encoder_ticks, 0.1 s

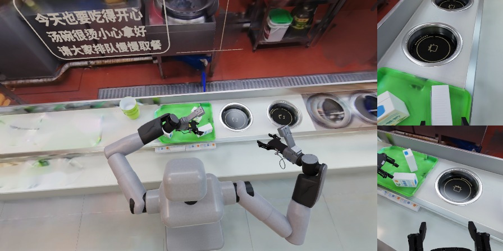R joints -64 45 105 -123 48 60 72, 254 -418 357, 73 34 -59, 40 -92 -3, 70. L joints -83 30 81 -101 -81 55 -6, 428 -98 214, 19 -63 -75, -96 -29 -1, 61. Camera -118 5 1322, 46 -3 -89, -10 -99 -2
1315,2554,3245,647,2599,2736,2864,70,1102,2390,2972,895,1131,2671,1979,61

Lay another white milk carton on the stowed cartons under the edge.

1315,2554,3245,647,2599,2736,2864,70,1111,2371,2978,910,1134,2663,1991,62
